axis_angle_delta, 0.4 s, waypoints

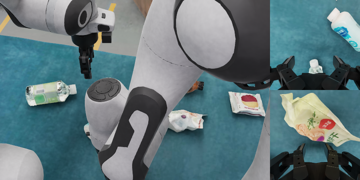R 215 65 27, -1 0 -100, -99 -17 1, 42. L 483 192 140, 0 0 -100, -98 -18 0, 85. Camera -179 -65 829, 65 11 -76, 17 -99 0

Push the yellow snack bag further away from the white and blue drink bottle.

right position: 1.4 -7.6 -0.2; rotation: -0.68 0.70 0.22 1.8; gripper: 4.2
left position: 4.5 -14.2 -0.2; rotation: 0.05 0.03 -1.00 7.3
